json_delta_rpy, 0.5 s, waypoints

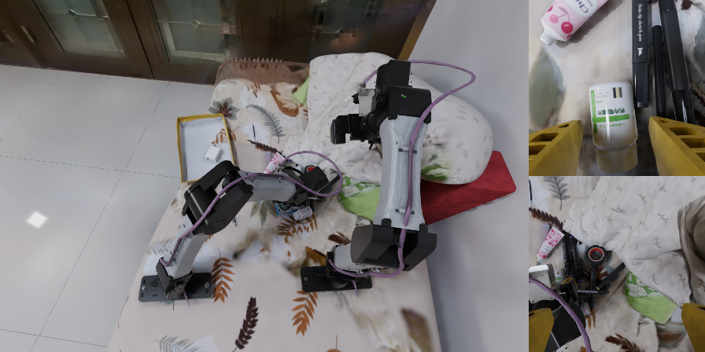R 283 -275 317, 48 -1 -88, -1 -100 0, 94. L 294 -109 27, 57 7 -82, 12 -99 0, 49. Camera -179 -8 868, 54 -3 -84, -5 -100 0

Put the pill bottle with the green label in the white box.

{"right": {"position": {"x": -0.1, "y": 0.0, "z": 0.0}}, "left": {"position": {"x": -0.6, "y": 1.8, "z": -4.3}, "rotation": {"roll": 0.6, "pitch": 0.2, "yaw": -0.3}, "grip": 0.46}}
